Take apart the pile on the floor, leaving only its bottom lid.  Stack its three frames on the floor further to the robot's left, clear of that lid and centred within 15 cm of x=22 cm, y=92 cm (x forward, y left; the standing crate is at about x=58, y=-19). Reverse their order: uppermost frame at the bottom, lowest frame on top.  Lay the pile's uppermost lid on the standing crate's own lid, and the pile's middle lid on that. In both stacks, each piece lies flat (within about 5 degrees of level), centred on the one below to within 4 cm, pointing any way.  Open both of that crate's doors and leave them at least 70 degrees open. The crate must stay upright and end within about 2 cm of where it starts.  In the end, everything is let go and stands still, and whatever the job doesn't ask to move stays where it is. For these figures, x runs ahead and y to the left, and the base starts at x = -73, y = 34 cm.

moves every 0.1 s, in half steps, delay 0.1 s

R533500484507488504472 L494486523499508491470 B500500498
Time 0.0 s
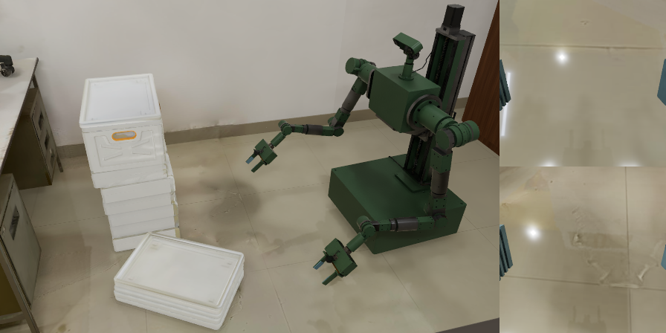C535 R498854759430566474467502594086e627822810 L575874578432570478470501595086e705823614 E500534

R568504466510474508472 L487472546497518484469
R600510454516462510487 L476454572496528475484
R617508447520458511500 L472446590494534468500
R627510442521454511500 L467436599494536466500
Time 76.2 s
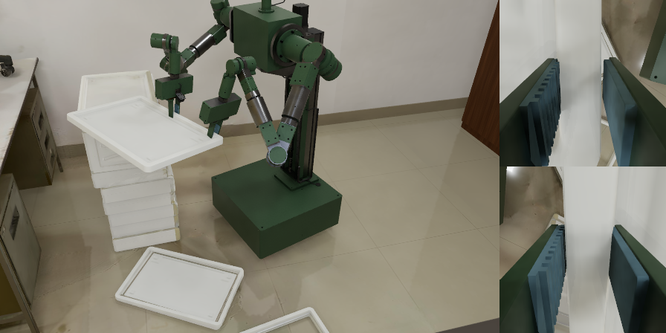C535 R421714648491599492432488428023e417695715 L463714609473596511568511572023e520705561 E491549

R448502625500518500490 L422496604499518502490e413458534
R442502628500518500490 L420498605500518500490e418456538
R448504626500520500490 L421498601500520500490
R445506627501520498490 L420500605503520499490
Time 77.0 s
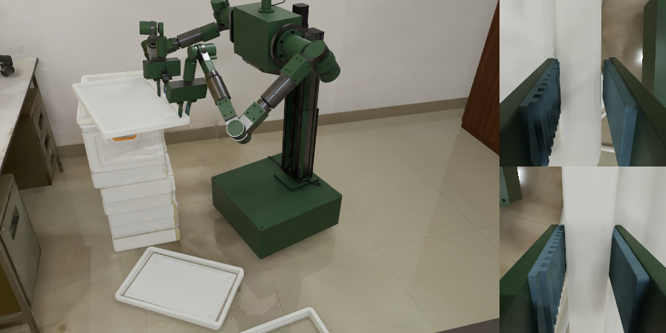C535 R400716701491600495414490450023e382696763 L429715652479596518586509550023e487694587 E491549

R445512622502520494490 L415508611502520494490
R446514620502520496490 L415508609502520494490
R446514618502518496490 L414506607502518496490
R447514612501516494490e504486641 L419508602502516496490e458446612
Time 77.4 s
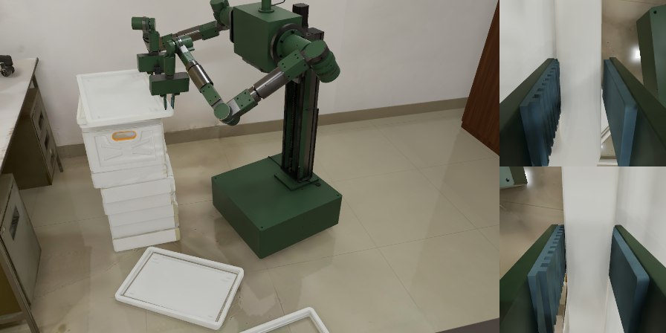C535 R389719726494600497408494462023e379698790 L411718673486597522593505537023e475688610 E491549

R449514607501516494490e509478639 L419506600502516494490e463436619
R459510585502514496490 L437504580502512496490
R469506561501510498490 L455500559501508498490
R485502530 L476498526
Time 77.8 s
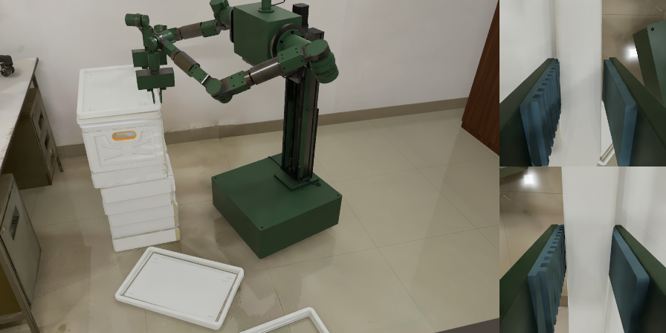C535 R380721746498600499404498472023e381696814 L396720692492597524596501528023e468674627 E491549

R497500507 L489492504
hold
hold
hold
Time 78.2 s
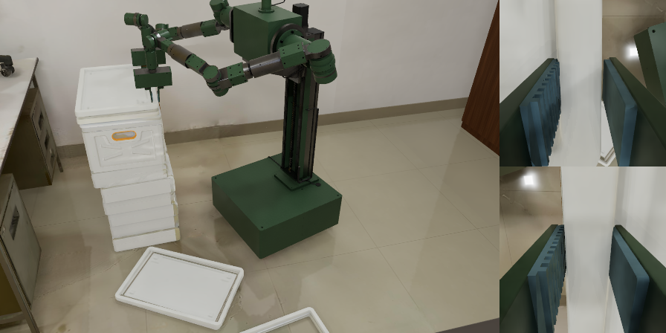C535 R379721748498600499404497473023e382695817 L394720693492597524596502527023e466663627 E491549

R500504500 L502502501
R500506500 L500506500
R500508500 L499508502
R500508500 L499508502
R500506500 L500504500
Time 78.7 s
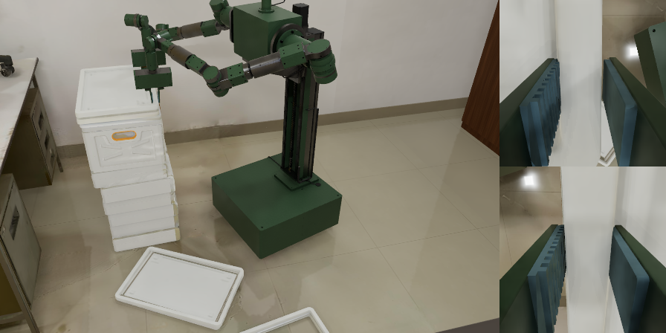C535 R379723748498600498404498473023e383696818 L394721693492597524596502527023e466664627 E491549

R500506500e499490508 L500504500
R500506500e498490510 L499506502
R500506500 L499508502
R500508500 L500508500
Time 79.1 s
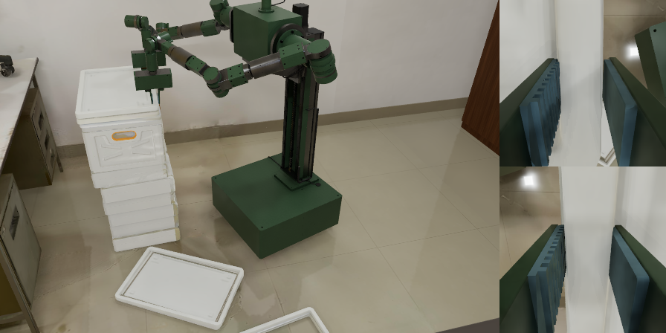C535 R379724748498600498404498473023e383695819 L394722693492597524596502527023e466665627 E491549

R500506500 L500506500
R500506500 L499506502
R500506500 L499506502
R500508500 L499508502
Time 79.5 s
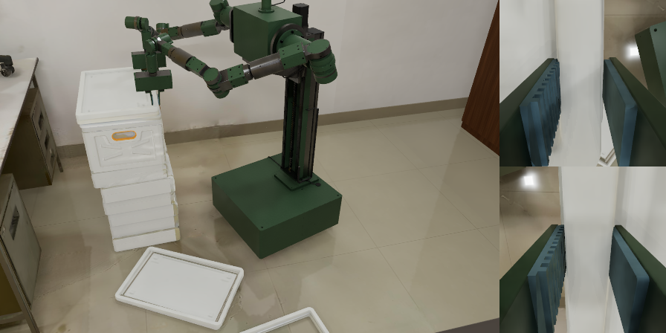C535 R379725748498600498404498473023e383695820 L394724693492597524596502527023e466665627 E491549

R500508500 L502508501
R500506500 L502506501
R500500500 L500500500
R500500500 L500500500
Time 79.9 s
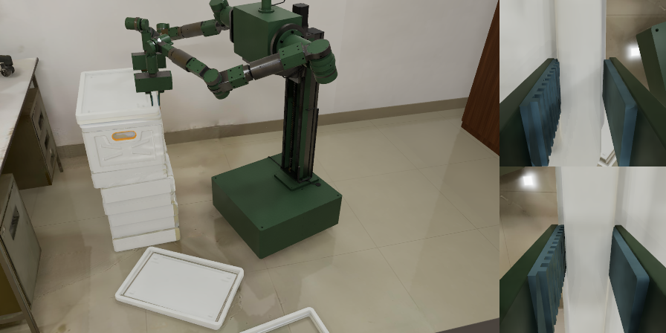C535 R379727748498600498404497473023e383696820 L394725693491597524596502527023e466666627 E491549

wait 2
R500496500500500500518 L500496500500500500518
R500492500500500500518 L500492500500500500518
R500492500500500500513 L500492500500500500513
R500494500 L500494500e500506504
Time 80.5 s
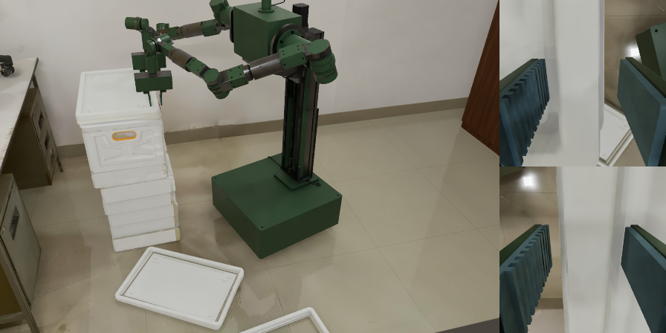C535 R379726748498600498404497473040e383695820 L394724694491597524597502526040e466666627 E491549

R502474501 L503474499e499496502
R504454502 L505456498
R553468508 L547466477
R600492515500496500500 L588484458
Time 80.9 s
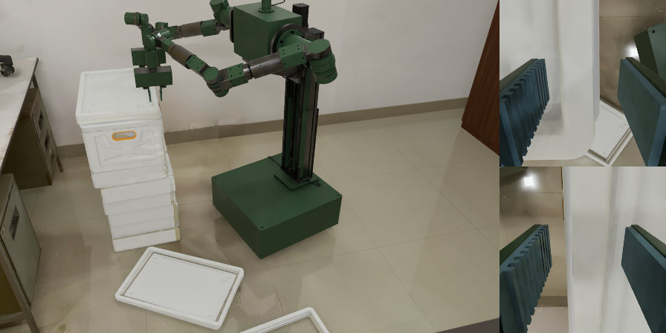C535 R381720748497600497404497474041e382694818 L396718694491596525597503525040e467667625 E491549

R597528512504474506500 L604520436499494497515e535606415
R576550505507454509500 L605538434497490497515e547628436
R552560501509446510500e504506502 L575578437496480494505
R534560497508446512500e502502505 L546606439496470494500
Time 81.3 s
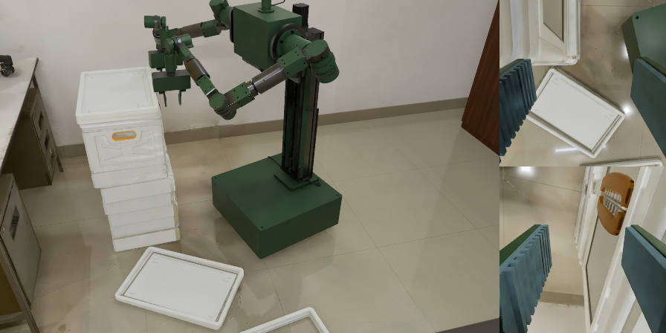C535 R399726750493600500413494452041e383698816 L416722683491597523595501531055e474685610 E491549

R526560496510446513500 L527622442494466493500e559612490
R526560496510446513500 L518624444492466492500e562616514
R520560494508446512500 L517626451495464491500
R515560491508446512500 L515624450495464491500
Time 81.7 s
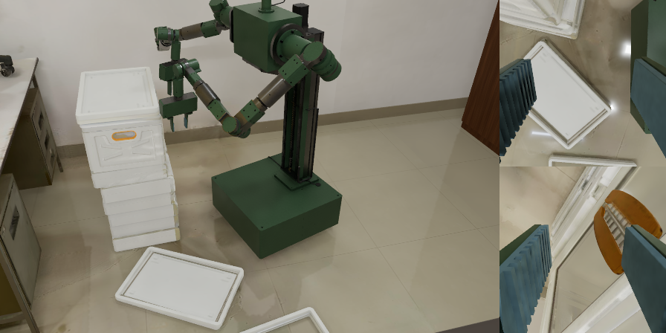C535 R404738748483599501440491420041e384700816 L422746671491598517585499552055e485706607 E491549

R505562489508446512500 L515626445493464491500e563582521
R497564488508444512500e525532513 L514624447492464492500e567586538
R487564486508446512500e531538518 L519626451495464491500
R483566484508448512500 L515624450495464491500
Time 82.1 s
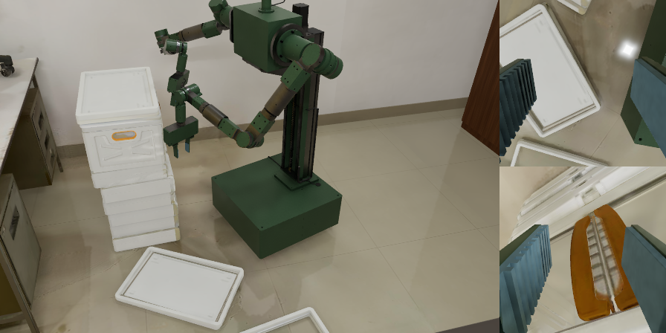C535 R404752746474597498479493402041e387703818 L424772660493599510568498573055e497721610 E491549

R479564482508448512500 L514624447492464492500e549550537
R477562483508448512500e526522525 L514624447492464492500e547548547
R481548488507460509500e534532523 L518624453495464491500
R490536493506474507500 L516618453494466493500
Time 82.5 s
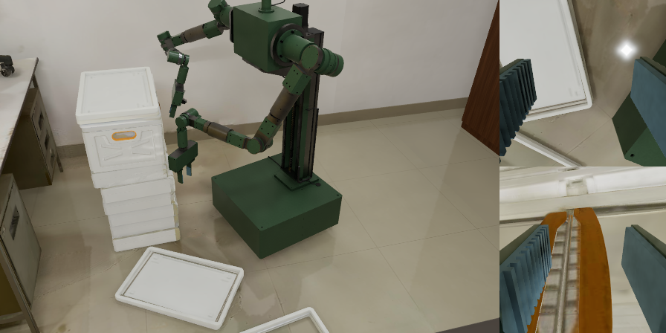C535 R400765742468594492519498402041e391707822 L426798648497600503547499588055e506730616 E491549

R497518497504486502500 L513596460496472494500
R500506500e525524509 L509574469496478494500e504506526
Re525526507 L503538484497488497500e501504522
R503502503 L503510499
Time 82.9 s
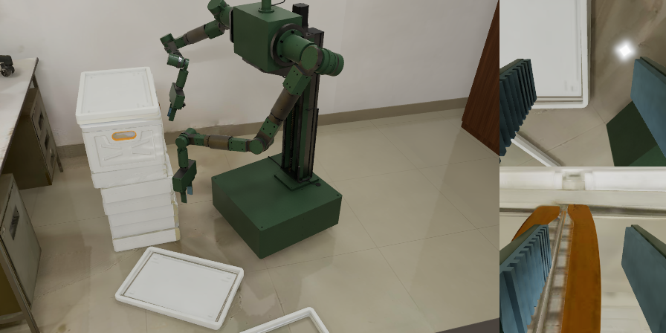C535 R399768740467594491527500404041e395710824 L429817640500600500530500596055e508732619 E491549

hold
hold
hold
hold
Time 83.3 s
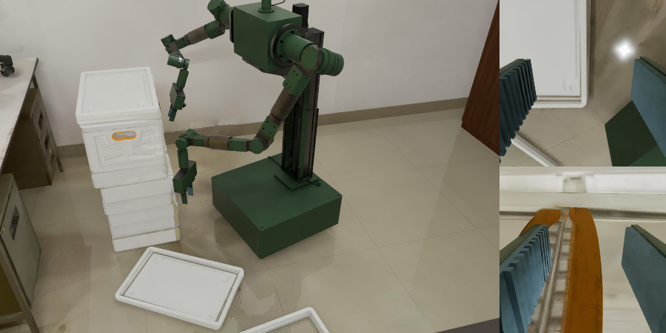C535 R399768741467594491527500404041e396712825 L429817641501600500529500596055e508732620 E491549

R491510496
R477518492
R471520492e523520508
R469520491499502502500e528526506
R475518493
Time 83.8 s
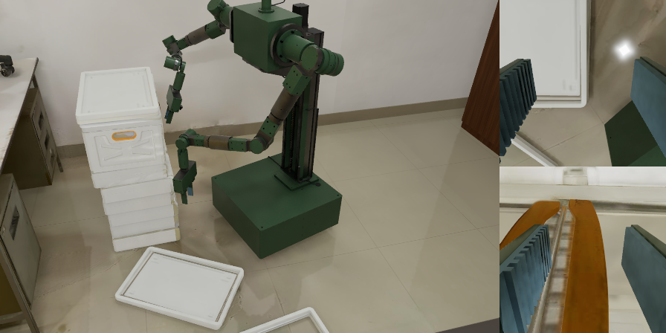C535 R394771739466594491527501404041e398713825 L429817641501600500529500596055e508732620 E491549

R476514494
R479508493
R483504495e513512499
R492502499500500500482e514514502
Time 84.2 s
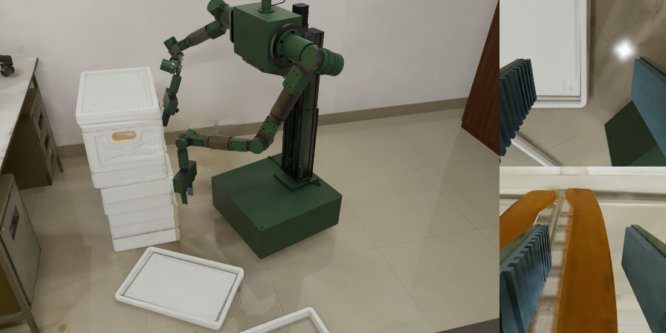C535 R389774738466594491526500404041e400715826 L429817641501600500529500596055e508732620 E491549

R500502500501500498482
R500500500500500500492
R500500500500500500495
R500500500500500500495
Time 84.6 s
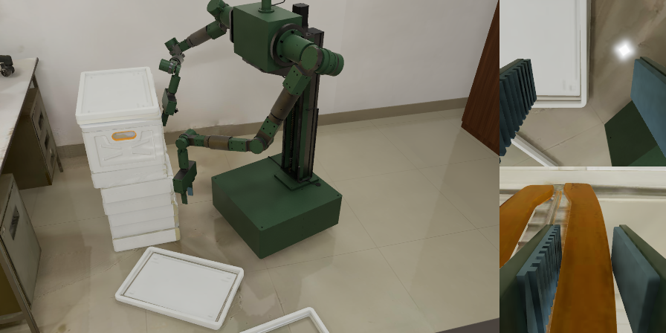C535 R389774737466594491526500404029e401717825 L429817641501600500529500596055e508732620 E491549

R500498500500500500495
R500498500500500500505
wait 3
R514500502500510500500
R531500505500520500500
R544502504498528499500
R549502504498532499500
R557500499501536498500
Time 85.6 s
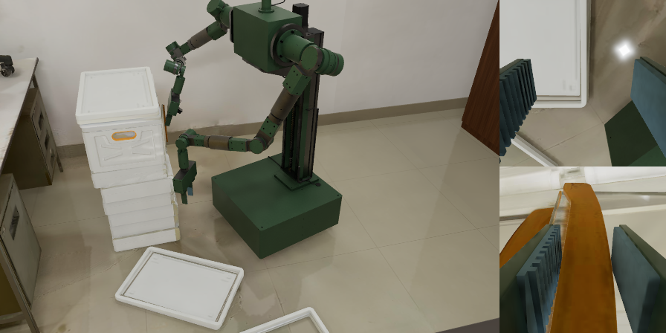C535 R395774738465594496511500401029e404721820 L429817641501600500529500596055e508732620 E491549

R563500495501540498500
R568500488498542499500
R572500481498544499500
R573500473499546497500
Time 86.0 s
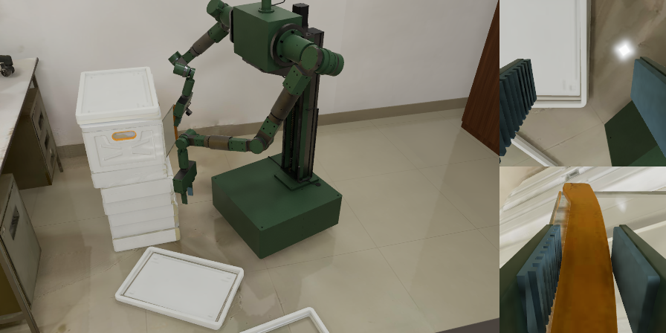C535 R408774737466594506481499402029e410731808 L429817641501600500529500596055e508732620 E491549

R573500468499548497500
R570500460501548498500
R567500455499550497500
R561500450498548499500
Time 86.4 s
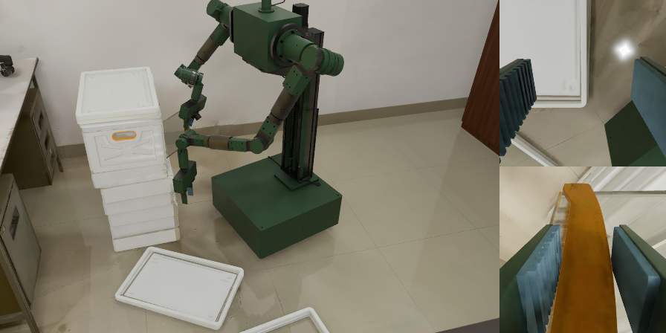C535 R422774730471594517447499415029e420739790 L429817641501600500529500596055e508732620 E491549

R554498447498544499500e437460405
R539496449501538498500e466468413
R537496446501540498500
R531498448501536498500
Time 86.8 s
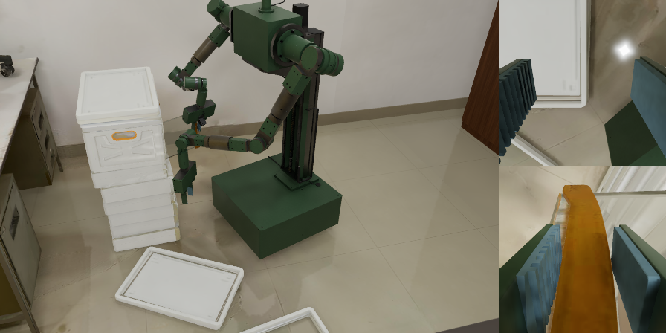C535 R433774720480595525421499439029e415735772 L429817641501600500529500596055e508732620 E491549

R527498453500532500500
R520498459500528500500
R517498461498526499500
R510498478498514499500
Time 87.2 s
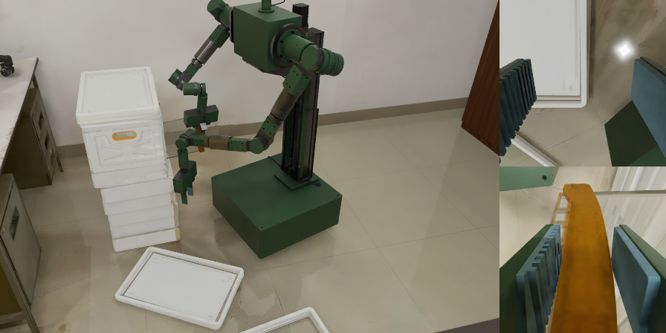C535 R438774711486595529409499458029e418734762 L429817641501600500529500596055e508732620 E491549

R502498494
hold
hold
R500500500500498500517
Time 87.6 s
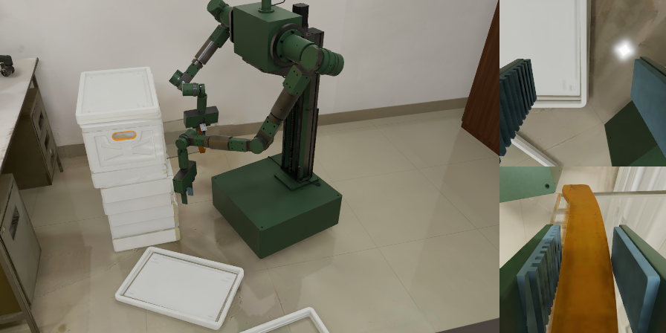C535 R439774709487595529407499462029e419734760 L429817641501600500529500596055e508732620 E491549

R501500498500498500517
R500500500500500500506
hold
hold
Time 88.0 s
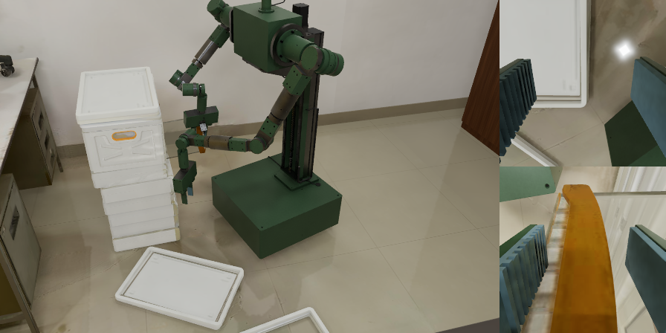C535 R439774709487595529408499462045e419733759 L429817641501600500529500596055e508732620 E491549

hold
R506484485
R513470471
R499432471493502497500
R488400482487506494500
R476380490482508497500
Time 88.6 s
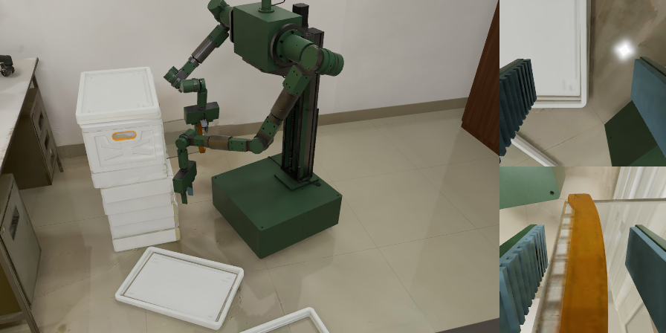C535 R440764704490596526407500464045e412726754 L429817641501600500529500596055e508732620 E491549

R472376494478508495500
R455414528474524500500
R442452562470538504500
R439482580472544505500e447494636
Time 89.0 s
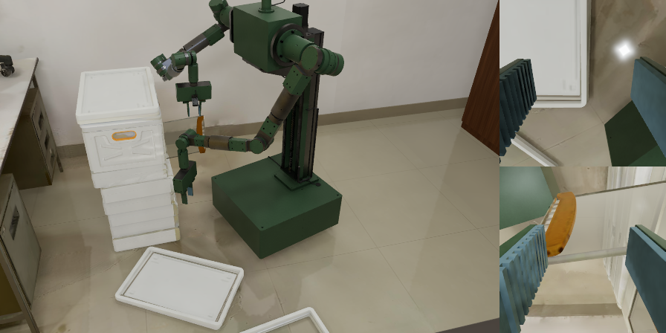C535 R433743707493599509403496478045e396714757 L429817640501600500529500596055e508732620 E491549

R439496585472546505500e452490656
R440504583473548508500
R442510577474548509500
R449520567479548508500
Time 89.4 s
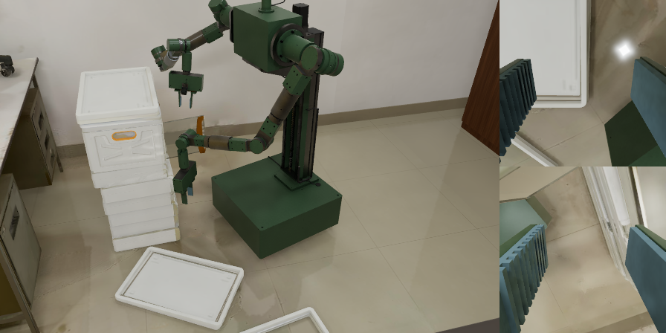C535 R421742724489599491401490513045e390714787 L429817641501600500529500596055e508732620 E491549

R454528561481552509500e515492635
R459536554483552510500e522490621
R459540550484550511500
R464542548483550508500
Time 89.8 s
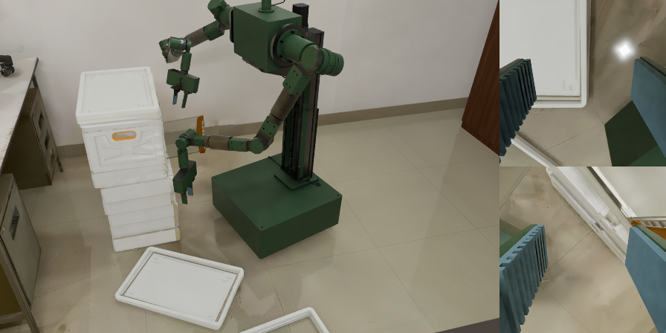C535 R411748735477596483414488550045e394714814 L429817641501600500529500596055e508732620 E491549

R463540549483552508500
R463540549485552509500
R464542548485550509500
R467540547485548509500
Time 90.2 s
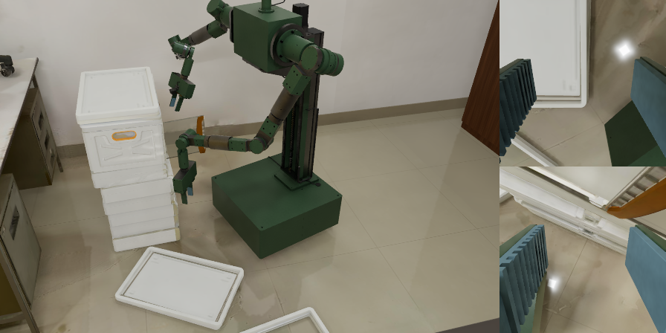C535 R403756745464592482441492580045e404715832 L429817641501600500529500596055e508732620 E491549

R467538547485548509500e560510557
R473532538488538508500e554512541
R480526531491530505500
R491514516497516503500
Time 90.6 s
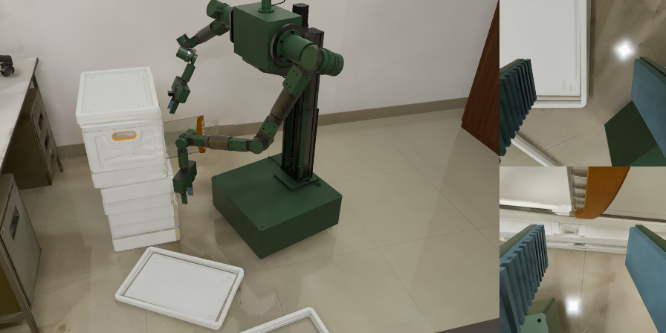C535 R397764753454587486469499595045e415716843 L429817641501600500529500596055e508732620 E491549

R498504506
hold
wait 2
R488506497
R474514495
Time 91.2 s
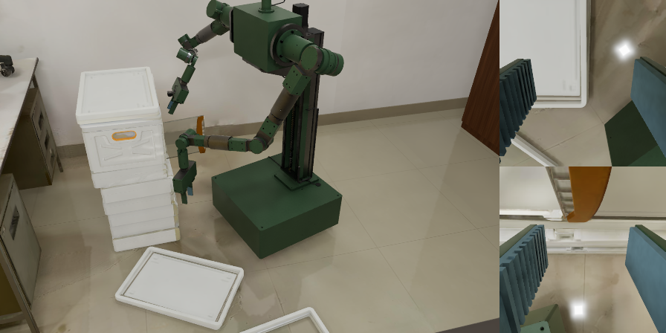C535 R395765754452587487473499596045e416717844 L429817641501600500529500596055e508732620 E491549

R466518494
R466520494
R470516494
R474510495
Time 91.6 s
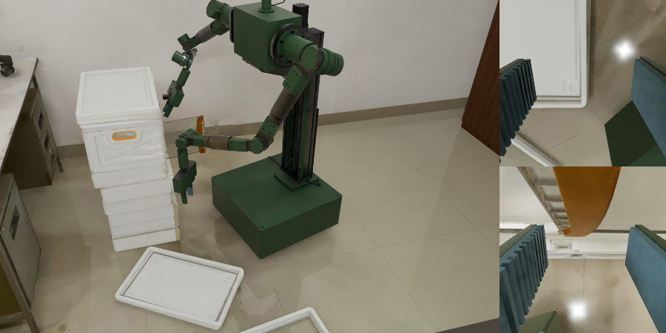C535 R389769753452587487473499596045e416716844 L429817641501600500529500596055e508732620 E491549

R478506495
R481504494
R490502498500500500478
R497500501500500500478
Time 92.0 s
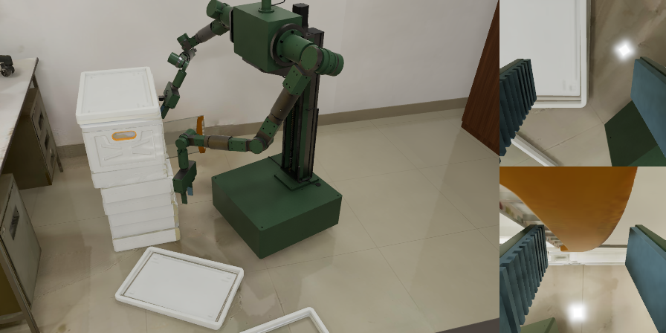C535 R385770752452587487473499596039e415716844 L429817641501600500529500596055e508732620 E491549

R500500500500500500490
R500500500500500500495
R500500500500500500495
R500500500500500500495
R500500500500500500505
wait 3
R515500506500490500500
R530500511500480500500
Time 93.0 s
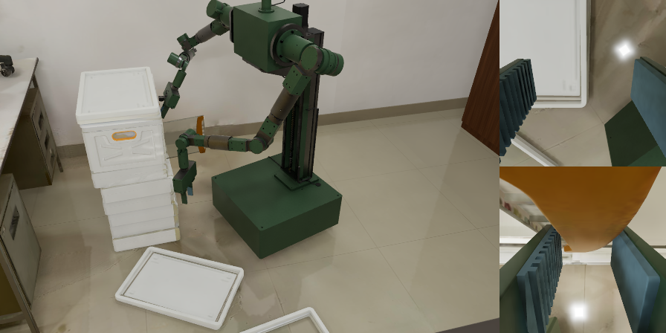C535 R385770752452587486472500596029e415715845 L429817641501600500529500596055e508732620 E491549

R539500521502472501500
R543502525501466503500
R549502532501462503500
R552502540502460501500
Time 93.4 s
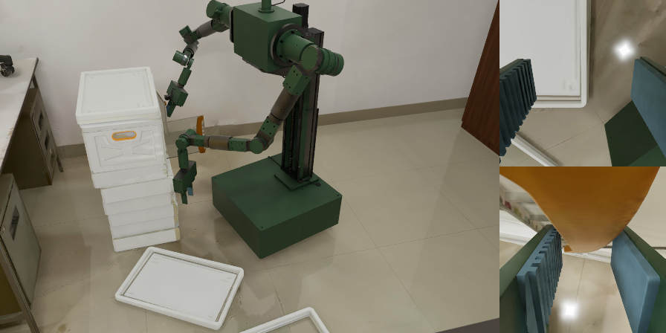C535 R393770755455586476453500588029e418706856 L429817641501600500529500596055e508732620 E491549

R554502547502456501500
R550502555502454501500
R546502564502452501500
R544502569504452502500
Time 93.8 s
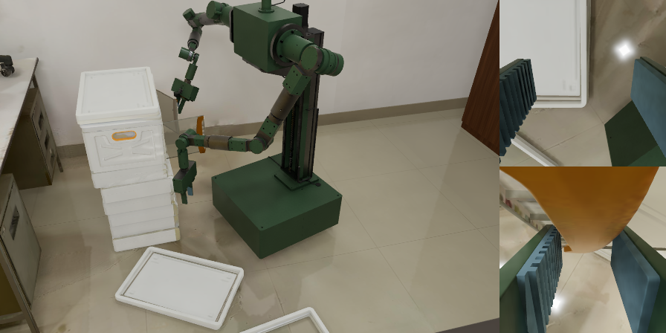C535 R404770765464586463427499568029e424685871 L429817641501600500529500596055e508732620 E491549

R540502574504452502500
R535502576501452503500
R526502577501452503500
R519502578502454501500
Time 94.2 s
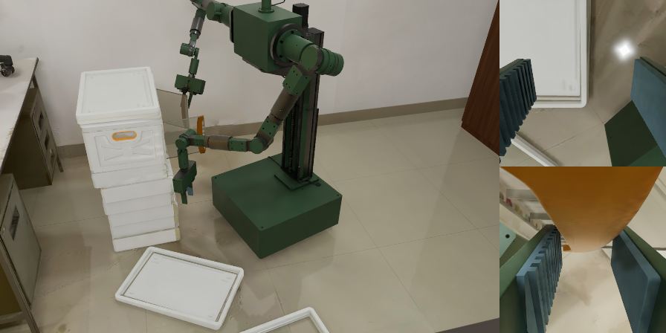C535 R412771779479586453407496536029e430661881 L429817641501600500529500596055e508732620 E491549

R511502575501460498500
R508502573501460498500
R499500574500460500500e495438496
R491502581501458503500e499446497
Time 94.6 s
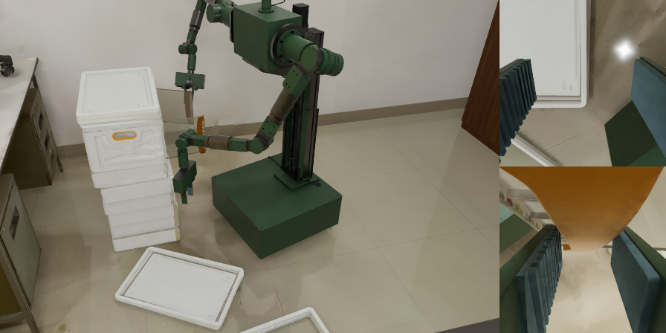C535 R415771790492586450401496510029e432647882 L429817641501600500529500596055e508732620 E491549

R484502582501458503500e502454496
R478502580500460504500e501462498
R482500557499474502500e501474498
R487498529497488501500
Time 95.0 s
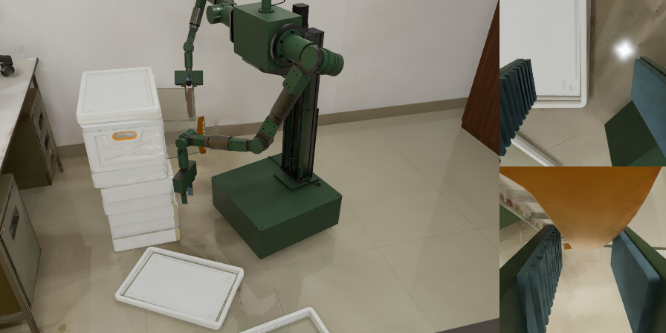C535 R415772800503587450401496487029e432642882 L429817641501600500529500596055e508732620 E491549

R494500508
hold
hold
R500500500500502500517
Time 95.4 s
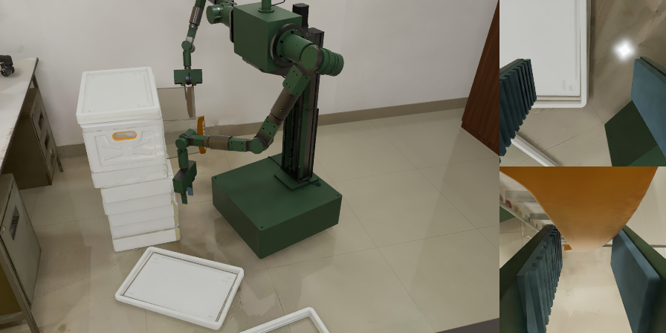C535 R415772803505586450401496484029e432640882 L429817641501600500529500596055e508732620 E491549

R500500500500502500517
R500500500500500500506
hold
hold
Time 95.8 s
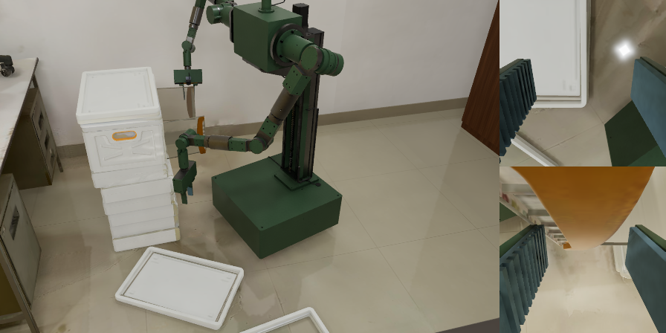C535 R414772803504587450401496485045e432639882 L429817641501600500529500596055e508732620 E491549

hold
R497496523506500501500
R493492545510500502500
R490486574516500503500
R488484593521502502500
R489486580518500503500
